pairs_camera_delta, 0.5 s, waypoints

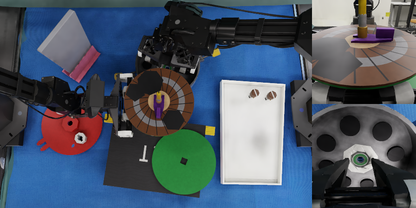R 33 -106 773, 1 22 97, 94 32 -9, 36. L 4 3 669, 100 -1 -3, 0 97 -23, 7. Camera 792, -2 -21 -98

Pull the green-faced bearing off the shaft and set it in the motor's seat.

R: position x=-4 y=-11 z=-49 rotation rx=+0.6 ry=-1.1 rz=-0.3 grip=-1 | L: position x=+0 y=+0 z=+0 rotation rx=+0.0 ry=+0.0 rz=-0.1 grip=-7
